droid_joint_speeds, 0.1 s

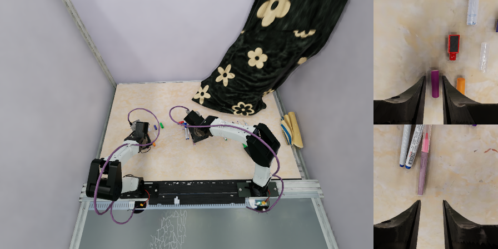R joints 50 106 76 -38 12 26, 271 -10 60, 38 17 -91, 37 -93 -1, 35. L joints -9 74 31 -18 -17 -31, 264 298 18, 51 21 -83, 44 -90 4, 24. Camera -159 27 963, 50 2 -87, -1 -100 -3

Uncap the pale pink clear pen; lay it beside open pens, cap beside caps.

[0.01, 0.08, -0.13, 0.22, 0.01, -0.01, 0.64, 0.00, 0.00, 0.00, 0.00, 0.00, 0.00, 0.74]
